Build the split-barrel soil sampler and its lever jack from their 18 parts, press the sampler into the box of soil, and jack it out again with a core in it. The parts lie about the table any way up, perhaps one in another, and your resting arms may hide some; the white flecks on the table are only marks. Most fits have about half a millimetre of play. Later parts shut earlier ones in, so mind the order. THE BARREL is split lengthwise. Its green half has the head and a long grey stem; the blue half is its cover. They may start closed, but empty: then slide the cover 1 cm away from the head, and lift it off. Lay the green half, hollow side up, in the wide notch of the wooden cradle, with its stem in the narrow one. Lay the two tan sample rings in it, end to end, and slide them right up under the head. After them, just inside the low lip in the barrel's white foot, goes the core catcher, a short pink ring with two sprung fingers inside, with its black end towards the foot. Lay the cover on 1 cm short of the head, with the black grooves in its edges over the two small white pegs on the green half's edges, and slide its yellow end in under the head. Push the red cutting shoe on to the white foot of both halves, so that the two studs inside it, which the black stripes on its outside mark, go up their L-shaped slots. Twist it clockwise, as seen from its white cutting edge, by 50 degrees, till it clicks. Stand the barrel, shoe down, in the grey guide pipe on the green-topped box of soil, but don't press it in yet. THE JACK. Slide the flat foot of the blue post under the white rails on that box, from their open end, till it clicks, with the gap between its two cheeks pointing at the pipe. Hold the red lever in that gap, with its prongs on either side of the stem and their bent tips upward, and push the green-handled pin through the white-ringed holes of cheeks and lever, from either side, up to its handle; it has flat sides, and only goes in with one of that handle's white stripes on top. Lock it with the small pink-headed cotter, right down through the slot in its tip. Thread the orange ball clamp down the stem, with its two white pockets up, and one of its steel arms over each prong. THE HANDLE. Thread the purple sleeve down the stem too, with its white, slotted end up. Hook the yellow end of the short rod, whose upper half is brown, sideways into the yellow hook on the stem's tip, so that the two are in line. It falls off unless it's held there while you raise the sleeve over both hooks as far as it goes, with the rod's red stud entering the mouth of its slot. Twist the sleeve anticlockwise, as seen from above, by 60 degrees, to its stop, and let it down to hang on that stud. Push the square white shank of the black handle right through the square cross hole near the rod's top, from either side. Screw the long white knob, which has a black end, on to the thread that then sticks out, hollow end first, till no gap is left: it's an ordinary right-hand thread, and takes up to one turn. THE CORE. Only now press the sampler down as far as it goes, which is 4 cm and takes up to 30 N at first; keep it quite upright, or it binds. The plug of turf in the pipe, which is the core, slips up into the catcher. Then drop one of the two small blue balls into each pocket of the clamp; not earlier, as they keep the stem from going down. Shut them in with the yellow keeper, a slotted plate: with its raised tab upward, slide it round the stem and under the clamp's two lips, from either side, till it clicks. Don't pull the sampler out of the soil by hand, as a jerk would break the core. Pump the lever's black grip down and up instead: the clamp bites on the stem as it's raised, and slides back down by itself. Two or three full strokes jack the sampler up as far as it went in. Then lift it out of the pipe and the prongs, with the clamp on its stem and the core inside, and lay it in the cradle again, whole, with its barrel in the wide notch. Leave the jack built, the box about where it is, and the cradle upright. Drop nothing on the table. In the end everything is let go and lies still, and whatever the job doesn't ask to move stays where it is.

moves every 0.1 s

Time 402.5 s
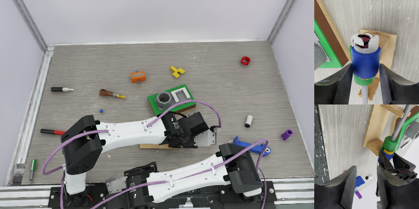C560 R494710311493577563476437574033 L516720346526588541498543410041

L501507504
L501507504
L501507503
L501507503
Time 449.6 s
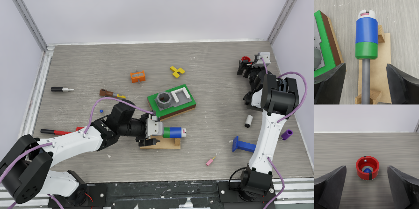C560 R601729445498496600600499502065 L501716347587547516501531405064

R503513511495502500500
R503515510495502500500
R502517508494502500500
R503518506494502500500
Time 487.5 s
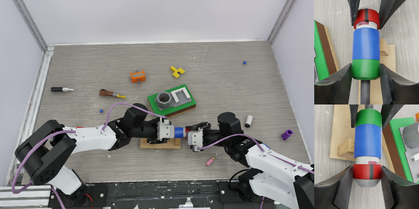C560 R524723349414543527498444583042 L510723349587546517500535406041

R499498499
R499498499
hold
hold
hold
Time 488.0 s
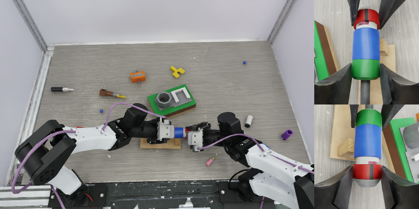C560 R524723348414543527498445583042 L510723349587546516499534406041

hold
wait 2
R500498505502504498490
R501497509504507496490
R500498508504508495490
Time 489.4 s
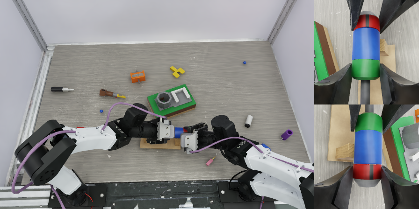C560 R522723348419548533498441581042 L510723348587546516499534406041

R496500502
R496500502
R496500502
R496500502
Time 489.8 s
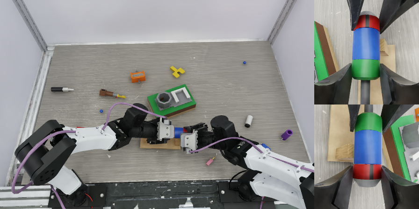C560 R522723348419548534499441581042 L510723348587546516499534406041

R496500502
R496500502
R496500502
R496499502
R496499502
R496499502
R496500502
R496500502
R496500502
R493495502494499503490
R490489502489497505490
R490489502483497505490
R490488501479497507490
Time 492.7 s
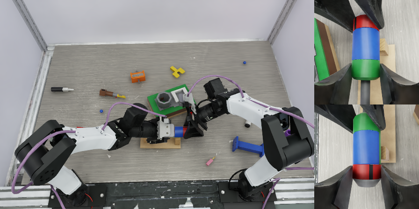C560 R521723349419556481499531595042 L510723349587546518502533406041

R500501495488503503490
R500501495489503502490 L500500498
R500501495489503502490 L500500498
R500501495489503502490 L500500498
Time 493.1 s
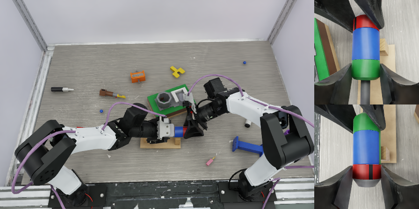C560 R521723349419555480499532595042 L510723349587546518502533406041

R500501495489503502490 L500500498
R500501495490503502490 L500500498
R500501495490503502490 L500500498
R500501495490503502490 L500500498
R500501495490503502490 L500500498
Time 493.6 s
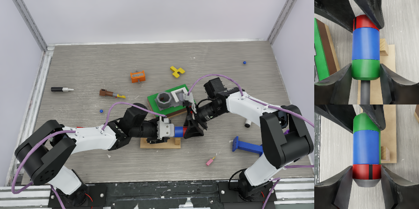C560 R521724350419555480499533594042 L510723349587546518502533406041

R500501495490503502490 L500500498
R500501495491503501490 L500500498
R500501495491503501490 L500500498
R500501495492503500490 L500500498
R500501495492503500490 L500500498
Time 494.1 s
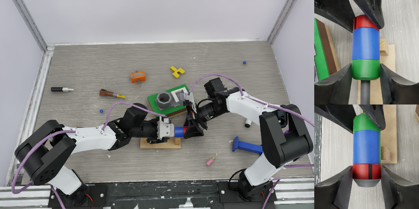C560 R521724349418554479499534594042 L510723349587546518502533406041

R500501495492503500490
R500501495492503500490 L500500498
R500501495493502500522 L500500498
R500501496493502500522
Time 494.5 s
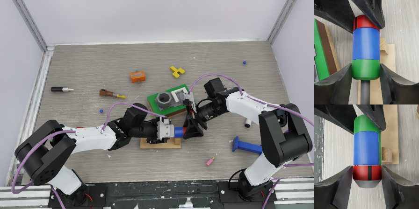C560 R520723349417551478500540592053 L510723349587546517500535406041

R501501497496501500519
R505505500501500497500
R506506501503500496500
R506507502504500496500
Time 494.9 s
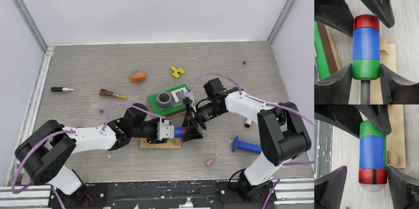C560 R520722347416548476500545589063 L510723349587546517499536407041

R506506502504500496500
R505506502504499496500
R505506501504499496500
R504504501503500497500
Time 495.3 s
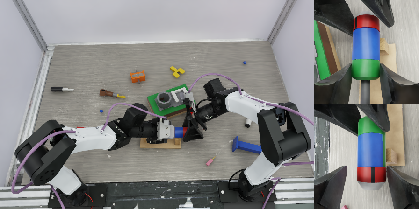C560 R520723348417551476500543590063 L510723349587546517499536407041

R503502501
hold
hold
hold
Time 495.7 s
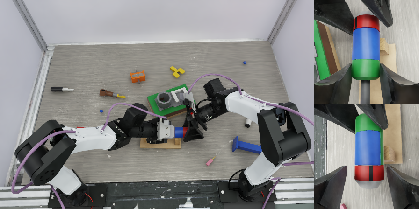C560 R521724348418552477501541591063 L510723349587546517500536407041

hold
hold
hold
hold
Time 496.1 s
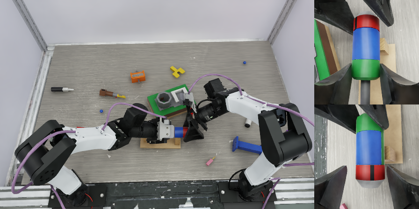C560 R521724348418552477501541591063 L510723349587546517500535406041

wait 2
R502494505501500501500
R504489510502500502500
R511484513 L502497501
R516480515502499501500 L504494502501500499490
R526479512500501499500 L504490503
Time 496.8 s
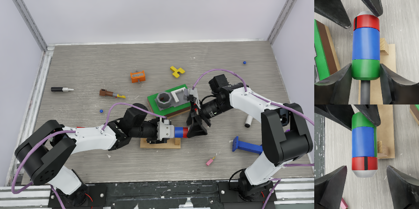C560 R524721351417553480502539592063 L510723349587546517500535406041

R535482507496503497500 L505488503
R527490500494502497500 L505488503
R524496492492503496484 L505484504
R520501486490503495484 L505481504
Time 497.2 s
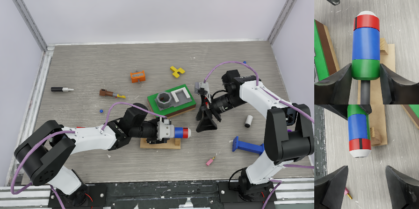C560 R533716354417554484508540591054 L510723349587547516500534406041

R523503484488505494488 L505477505502500498490
R526504483488508493500 L505474506503499498490
R530504478486511492500 L507472510505499498490
R533503473484513491500 L508471515507498499490
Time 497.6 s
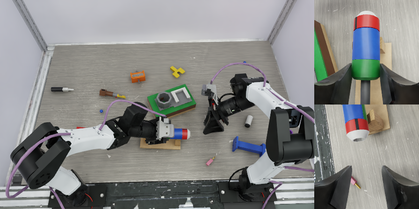C560 R540717352419556485516547587047 L509721347586548514499531405041

R533501472482516490500 L511468526512496502490
R531502472479518490500 L513464535516495505490
R527502472478518491500 L514461546521495510490
R524502474477519492500 L513463553525495515490
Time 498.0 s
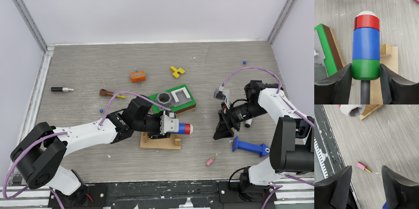C560 R551718346422562493537556574047 L512714352584552517497535406041

R521502477477519492500 L509472555526496520490
R519502479476519492500 L504481552526497524490
R516501481476520493500 L499486548525499527490
R515501482476520493500 L497485546525500527490
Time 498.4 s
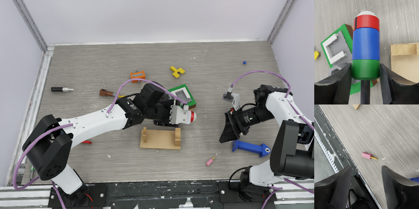C560 R557718342425566497554563556047 L515709362573564524489547412041

R514501484477521493500 L496482544525502527490
R514500485477521493500 L495480542524503527490
R513500487477521494500 L494480540524504528490
R512501488477522494500 L492479538523505529490
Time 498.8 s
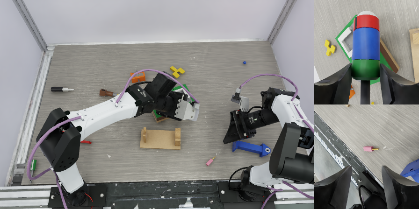C560 R561718340429570500566566536047 L515706369561574529475553419041

R511501489477522495500 L490479536523506529490
R511501490477522494500 L488479534522506530490
R511500492478522495500 L486479532521507530490
R511500493478523495500 L486478531520508530490
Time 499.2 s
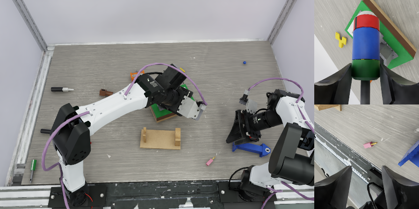C560 R565719339433575503575566508047 L514702376544583534455553429041

R511500493478523495500 L485477529519509531490
R511500493479523495500 L484477527519510531490
R511501494479524495500 L482477525518510532490
R511501494479524495500 L481478523517511532490
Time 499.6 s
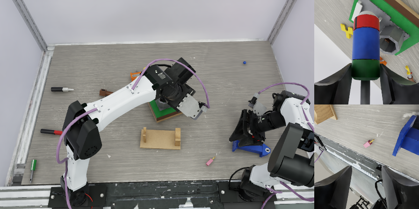C560 R569719339438578506576562481047 L512697380529588538437547438041

R511501495480524495500 L480478522516512533490
R511502495480524496500 L480478521516512533490
R511502495480524496500 L479479519515513533490
R512502496481525496500 L478479518515513534490
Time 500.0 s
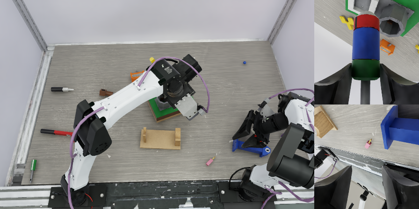C560 R572719339443582508572554456047 L510694383514590541421535449041

R512503496481525496500 L478481516514514534490
R512503496481525496500 L479482516513514534490
R512503496482525496500 L480494513511514533490
R512504497482525496500 L481504511509514532490
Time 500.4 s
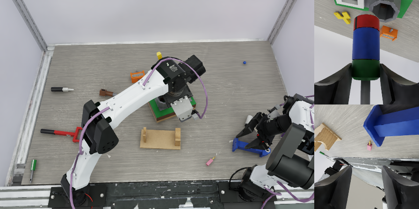C560 R575719339448585509560544434047 L507693384500590543410518461041

R513504497482525496500 L483509510508511526490
R514504497482525496500 L486511510507508521490
R514505497483525496500 L489507512508505516490
R515505497483526496500 L492500514510504512490
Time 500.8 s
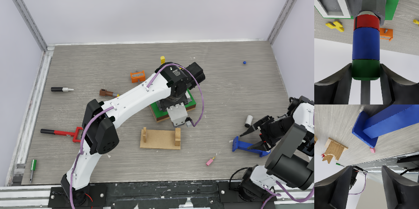C560 R579720339453588509544533417047 L505699382491591540406505467041

R515505497484526496500 L494495515511503509490
R515506497484526496500 L495491515511502508490
R515506497484526496500 L494489512509502508490
R515507497484526496500 L494489511508502507490
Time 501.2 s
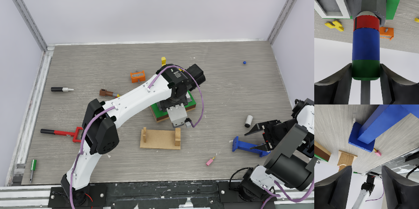C560 R583721339458590510524522405047 L505700383490590542405505468041

R515508497484526496500 L494489511508502507490
R515509496484527496500 L494489511508502507490
R514510496484527496500 L494489511508502507490
R514512497485527497500 L494490511508501506490
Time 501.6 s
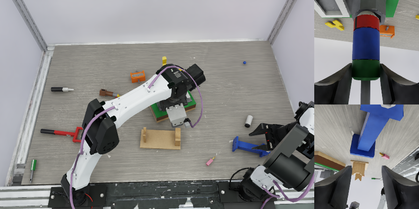C560 R586722339462592509504512401047 L505700383489590543405503470041

R509514498487522497500 L495491509507500505490
R505515498490517498500 L496492507506499504490
R502514499492513498500 L497494505504499502490
R502513499493510498500 L499496503503499501490
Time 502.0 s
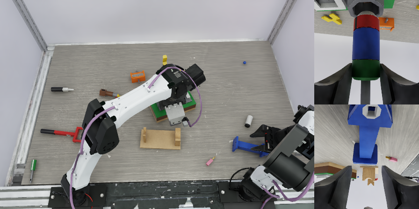C560 R587726339465593509485504401047 L503698385485587547405500470041

R501511500494507498500 L500498502
R500511500495504498500
R498511499496503499500
R498509499496501499500
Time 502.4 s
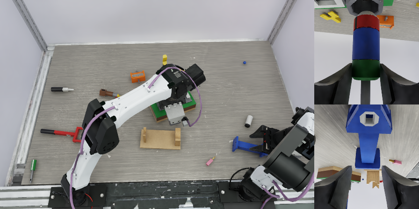C560 R587728339466594510480503402047 L503697386484586548405500470041

R498507498496501499500
R500504499496500499500
R499504498496500499500
R499503497496500499500
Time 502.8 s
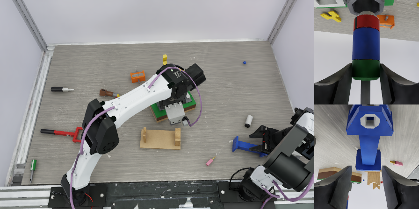C560 R587729340467594510480503402047 L503697386485586549405500470041

R499503497496500499500
R499503497496500500500
R500502497497500500500
R500502497
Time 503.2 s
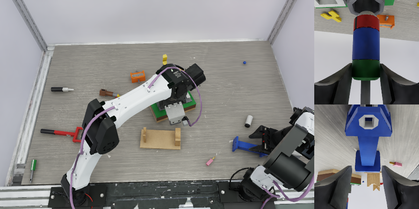C560 R587729340468594508480502402047 L503697386485586549405500470041

R499501498
hold
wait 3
L501504499
L501507499
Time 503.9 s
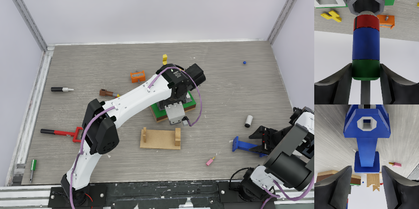C560 R587730339468594507480500402047 L503697386485586549405501470041

L501511499
L501515498499499500490
L499520497
L498522497
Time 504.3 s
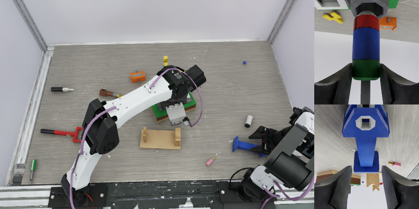C560 R587730339467594507480500402047 L504700386486586549405501470041

L498523498
L498523498
L499519499
L500519500
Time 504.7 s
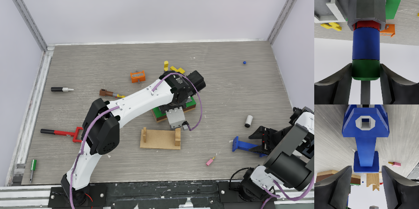C560 R587730339467594506480500402047 L504706385484586548405499470041

L499515501
L499513501
L499512501
L499510500
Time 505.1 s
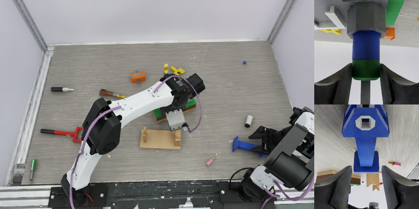C560 R587730339467594506480500402047 L504709385484586548405499470041

L499509500
L499507500
L499506501
L499504500
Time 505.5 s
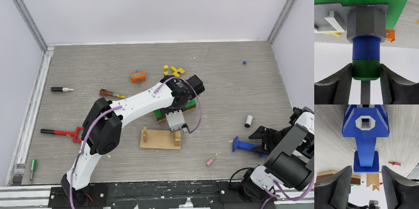C560 R587730339467594506480500402047 L504711385484586548405499470041

L499503500
L499503500
L499503500
L499503500
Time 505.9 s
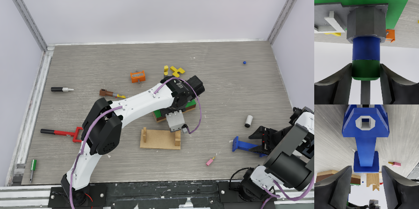C560 R587730339467594506480500402047 L504711385484586548405499470041

L500503500
L501502500
L501502499
L502502499
L502502499
L502502500
L501502500
L501502500
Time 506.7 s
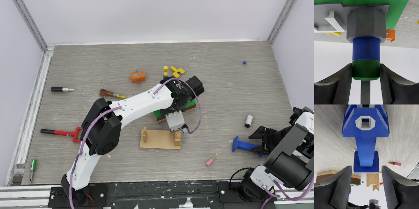C560 R587730339467594506480500402047 L504711385484586549405500469041

L502502499499500500522
L502502499499500500522
L501502499499500500519
L494501499499500504500
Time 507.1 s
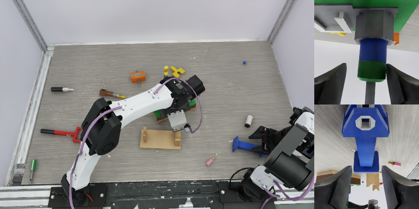C560 R587730339467594506480500402047 L506711386489586549405505470062

L492501498500499505500
L492501498500500505500
L492501498500500505500
L492501499500499505500
L494501499500500504500
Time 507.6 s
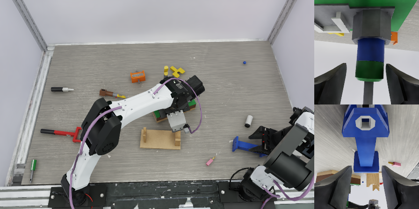C560 R587730339467594506480500402047 L505711385487586549405503470062

L496501499
L498501500
hold
hold
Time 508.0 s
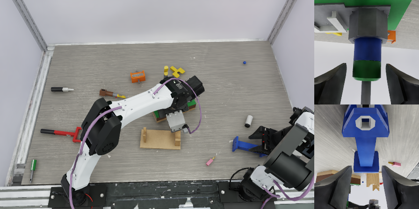C560 R587730339467594506480500402047 L504711385485586549405501469062

hold
hold
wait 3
R497505501
R494509502
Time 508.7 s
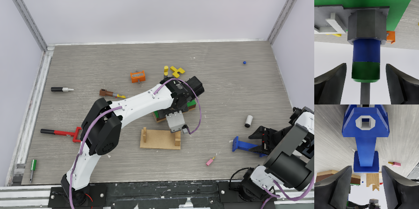C560 R586730339467594506480500402047 L504712385485586549405500469062

R491515503
R492516504
R495514505
R497513506502503499500
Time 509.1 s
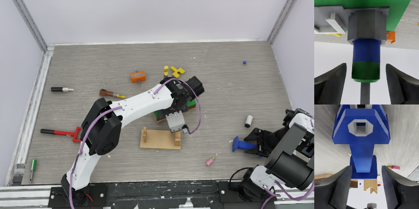C560 R583734339467594505482498402047 L504712385485586549405500469062

R498511506502503499500
R497511505502503500500
R497509506
R497509505
